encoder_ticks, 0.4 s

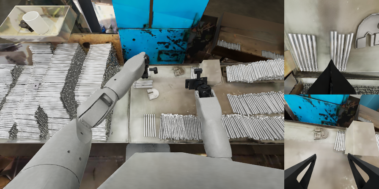R joints 6 -9 -1 97 1 -40 0, 592 -308 120, 77 -11 -63, 0 -98 17, 89. L joints 40 12 -51 -53 -44 32 75, 653 51 57, -1 -2 -100, -100 -5 1, 0. Torso joints -67. Base. Head 0 66. Camera 162 59 840, 40 0 -91, 0 -100 -1
2118,1941,2038,3150,2058,1588,2048,89,2504,2181,1466,1440,1551,2413,2902,0,-67,0,0,2048,2048,2798

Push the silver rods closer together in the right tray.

2118,1941,2038,3150,2058,1588,2048,89,2505,2210,1461,1371,1544,2442,2944,0,-67,0,0,2048,2048,2798
